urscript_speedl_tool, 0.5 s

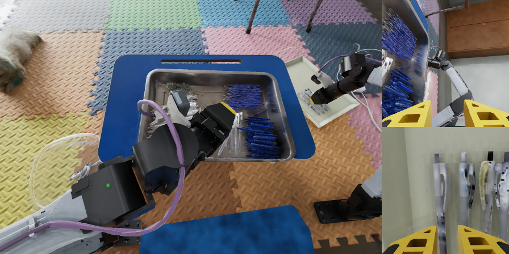R 591 664 489, -15 96 24, 88 2 48, 14. L 83 321 192, 65 17 74, 19 -98 6, 23. Camera 474, 4 89 45, 100 -5 0

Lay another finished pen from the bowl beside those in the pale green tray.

speedl(in_tool([0.007, 0.000, -0.086, 0.00, 0.00, 0.00]), a=5) # right
rq_move(218) # right
speedl(in_tool([0.000, 0.000, 0.000, 0.00, 0.00, 0.00]), a=5) # left
rq_move(192) # left
